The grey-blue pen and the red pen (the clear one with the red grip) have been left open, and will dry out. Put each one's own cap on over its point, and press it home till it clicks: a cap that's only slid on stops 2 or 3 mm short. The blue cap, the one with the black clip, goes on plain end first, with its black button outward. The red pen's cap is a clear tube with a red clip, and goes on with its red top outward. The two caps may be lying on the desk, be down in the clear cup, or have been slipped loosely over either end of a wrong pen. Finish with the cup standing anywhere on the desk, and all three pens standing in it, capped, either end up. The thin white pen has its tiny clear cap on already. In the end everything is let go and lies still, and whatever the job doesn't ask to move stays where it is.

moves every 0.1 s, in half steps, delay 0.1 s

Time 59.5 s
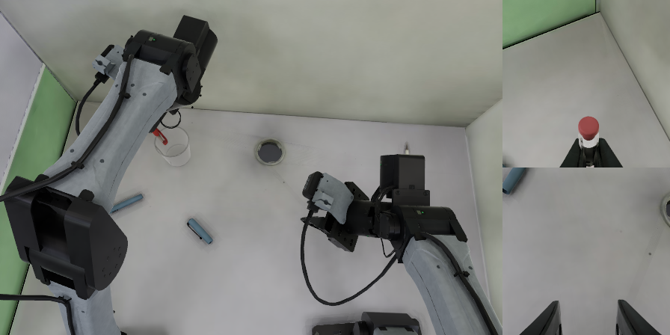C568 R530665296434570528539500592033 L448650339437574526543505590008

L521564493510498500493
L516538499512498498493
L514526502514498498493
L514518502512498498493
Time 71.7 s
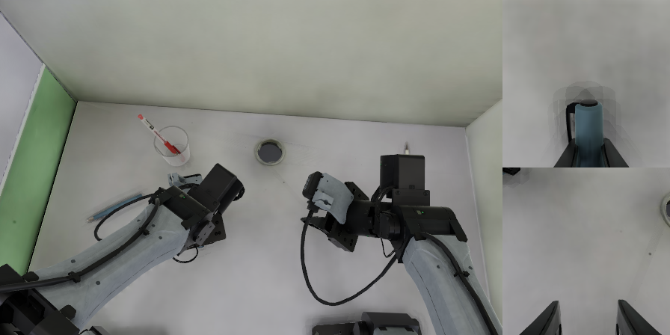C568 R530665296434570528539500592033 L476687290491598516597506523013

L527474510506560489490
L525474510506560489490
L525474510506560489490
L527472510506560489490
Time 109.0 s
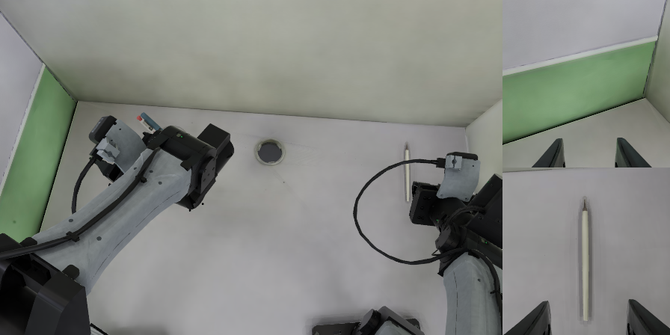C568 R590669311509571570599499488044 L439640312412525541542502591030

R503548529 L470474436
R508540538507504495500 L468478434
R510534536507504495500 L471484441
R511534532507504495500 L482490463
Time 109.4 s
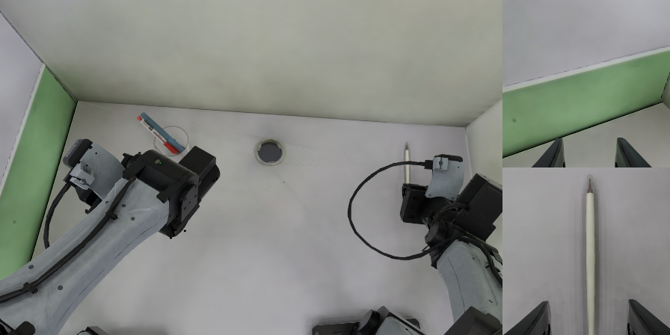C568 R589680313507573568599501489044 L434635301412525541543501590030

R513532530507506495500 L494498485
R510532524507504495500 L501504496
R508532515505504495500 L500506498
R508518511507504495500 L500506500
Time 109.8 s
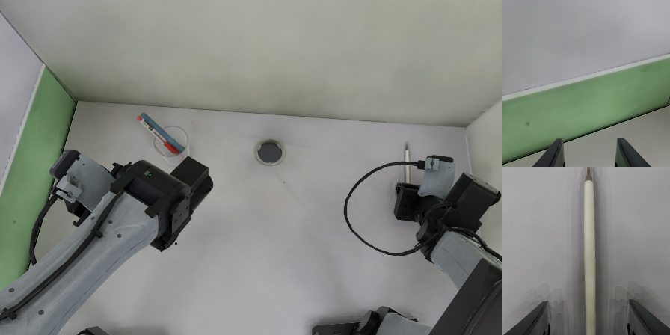C568 R590687316507573568599501488044 L433634298412525541543500590030

R506508511505504495500 L500508500
R503504507 L500508500
R502504502 L500506500
R502504500500502498491 L502506500
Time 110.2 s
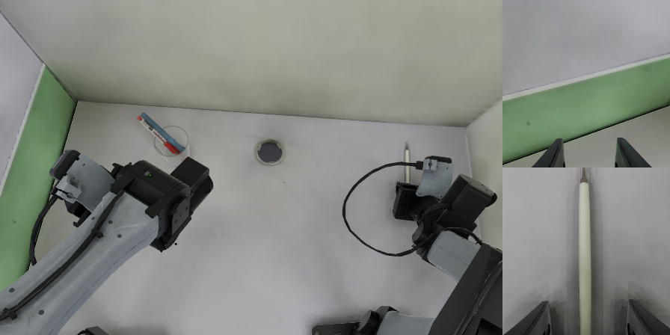C568 R590688317509571570599500488044 L433634297412525541543500590030

R500506500498502500491 L502506500
R500506500498502500495 L500504500
R500504500 L500502500
R500504498
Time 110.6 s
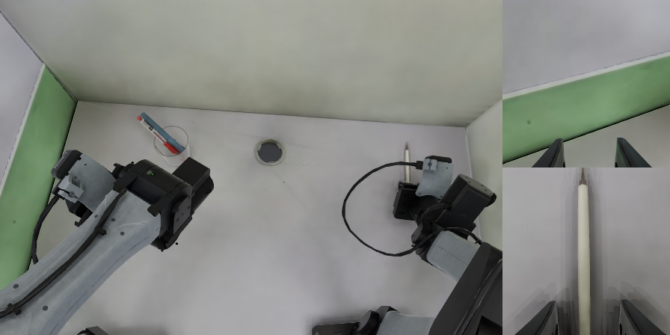C568 R591688318509570571599499487036 L433635297412525541542501591030

R500504498
R498504498498500500492
R498504498498500500492
R499504496
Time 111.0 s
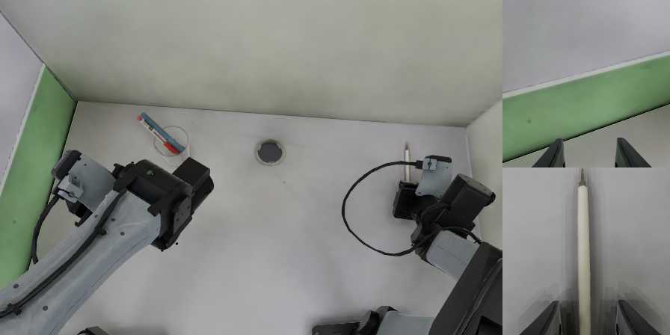C568 R591688318510570571599499487031 L433635297412525540542501591030

R501504496
R501504496
R501504496
R501504496498500502492
R499504496498500502492
R499504496
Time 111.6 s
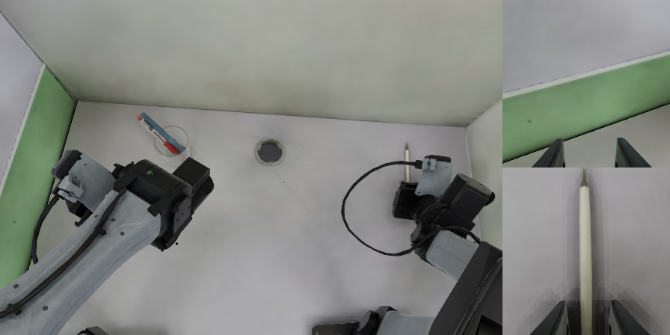C568 R590688318509570571599499488023 L433635297412525540542502591030

R498504498
R498504498
R498504498
R499504496498500502479
R499504496498500502479
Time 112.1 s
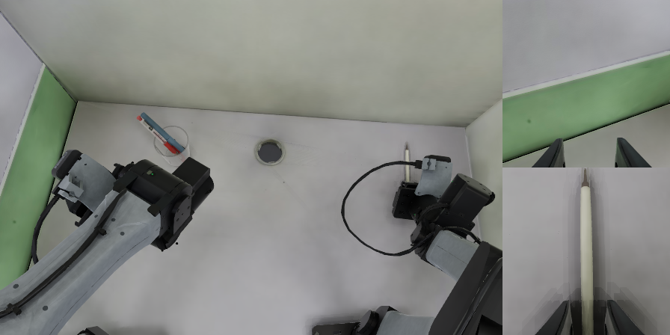C568 R590688318509570571599500488014 L433635297412525541542501591030

R501504496498500500493
hold
R500504498
R500504498
R500502498
R500502498
R496476497
R494450497
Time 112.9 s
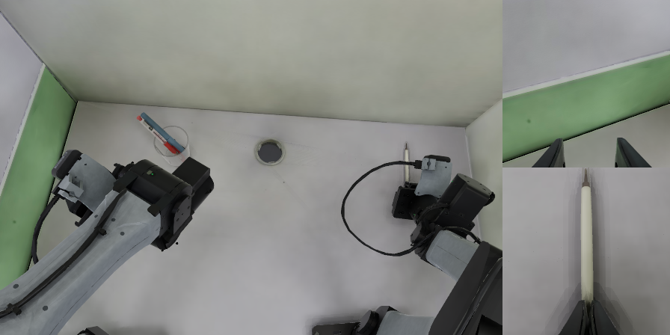C568 R590688318509570571599500488005 L433635297412525541542501591030

R470440499491506505496
R445430512489508506496
R429428525489510508496
R429434523488516512496
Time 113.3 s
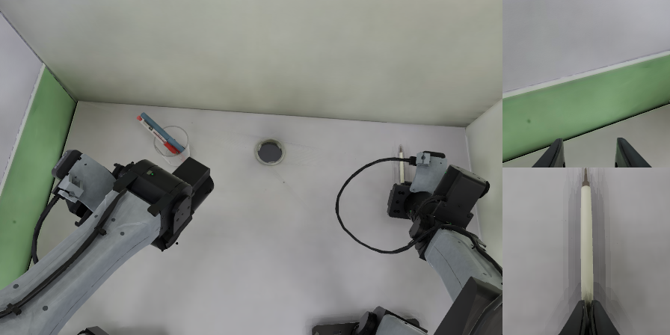C568 R584684316508577563599500488004 L433635297412525541542501591030

R433440516486522514496
R429442515485526516496
R447446516494524513496
R447444518496524514496
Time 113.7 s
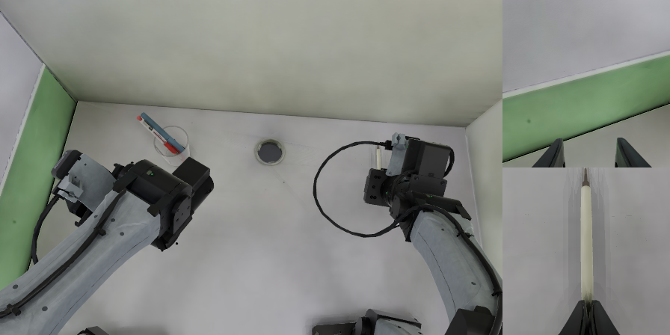C568 R570679318506586551599503484004 L433635297412525541542501591030

R442444519494524515496
R427438525493522517496
R437446526497518516496
R438452520495520517496
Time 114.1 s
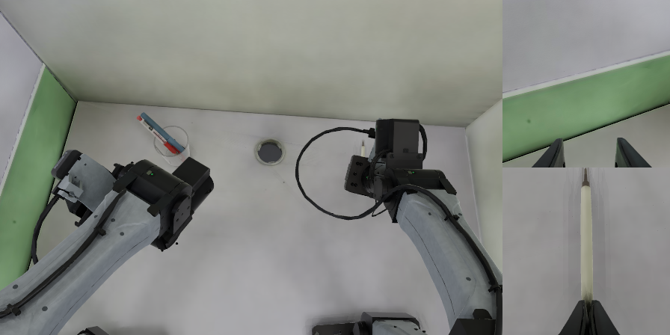C568 R560673318505590542597505478004 L433635297412525541542501591030

R434454518491522519496
R421446524491522521496
R431448523497518518496
R432450519495518519496
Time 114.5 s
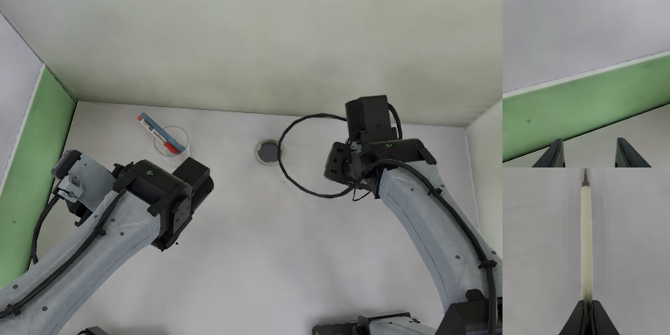C568 R550669320502594533595508471004 L433635297412525541542501591030

R426452517493518521496
R410448520490518525496
R422452518496514524496
R423452516494516525496
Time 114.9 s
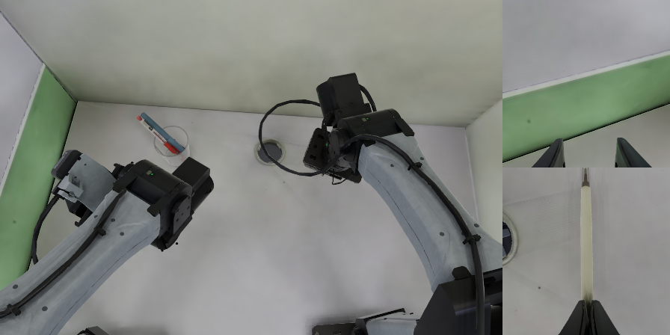C568 R540665321499597525593510465004 L433635297412525541542501591030

R419452513492516525496
R404448519489514529496
R417454515494512525496
R419454511492514527496
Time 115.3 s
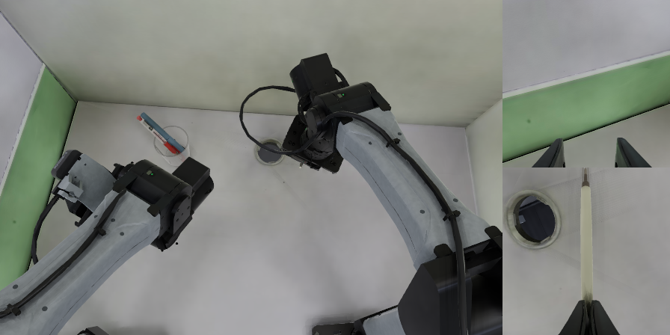C568 R529661322493598517590514460004 L433635297412525541542501591030

R415452511490514527496
R400446514489514531496
R415452513494510527496
R416454507492512527496
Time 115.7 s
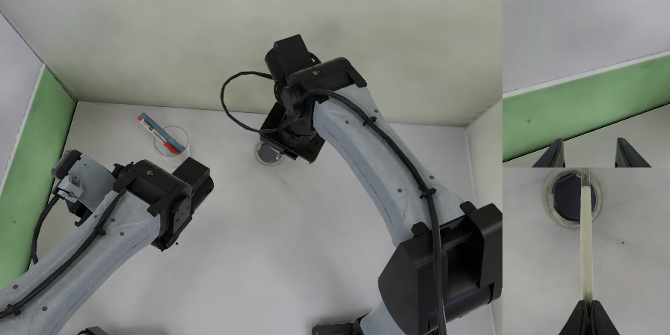C568 R518656324486598510587518454004 L433635297412525541542501591030

R414452506489512529496
R399446512489512531496
R415452511491510529496
R414452506491510529496
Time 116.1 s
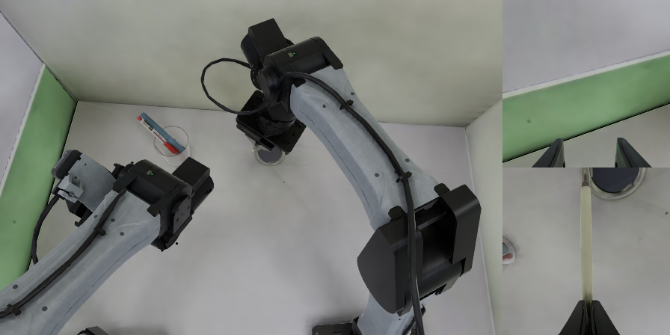C568 R506652325478597504584521450004 L433635297412525541542501591030

R412450504489510531496
R401446509489508531496
R412450506491506529496
R425454502492506527496
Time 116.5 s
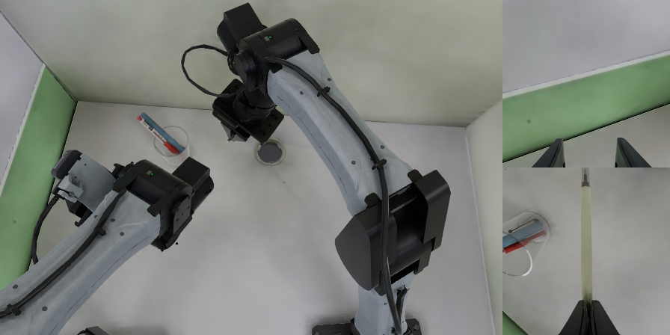C568 R495648327469595499580526446004 L433635297412525541542501591030

R435458500492508525496
R439458502492506523496
R441460503494506523496
R447462502497504522496
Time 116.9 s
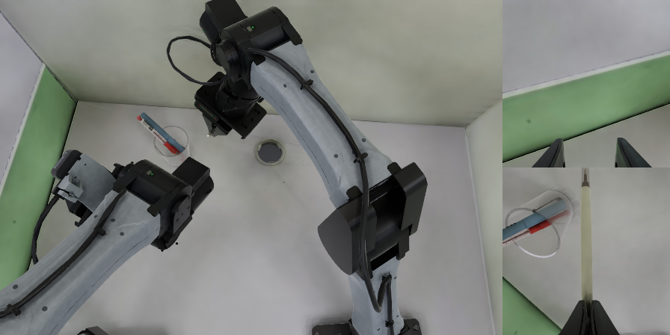C568 R488645327463593495577528442004 L433635297412525541542501591030

R455466501497504520496
R457466503499502518496
R459466504501502518496
R459468502501502518496
